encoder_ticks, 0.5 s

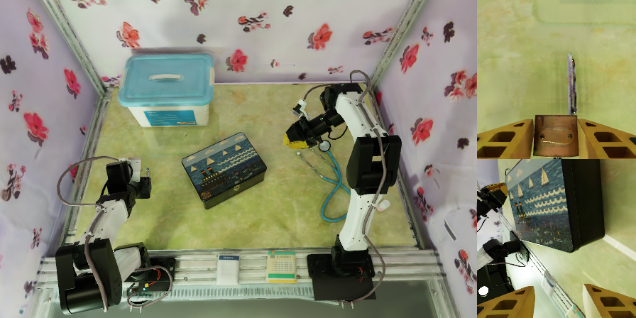R joints 2 117 103 -89 -51 -20, 346 -159 172, -18 77 -61, 18 -58 -79, 34. L joints 10 63 23 -11 4 6, 277 340 47, 62 4 -78, 4 -100 -2, 29. Camera -152 11 960, 49 -1 -87, -2 -100 0
2073,3381,3215,1034,1463,1822,34,2157,2766,2307,1926,2095,2121,29

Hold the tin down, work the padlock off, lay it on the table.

2073,3381,3215,1034,1463,1822,33,2203,2841,2277,2025,2135,2146,0
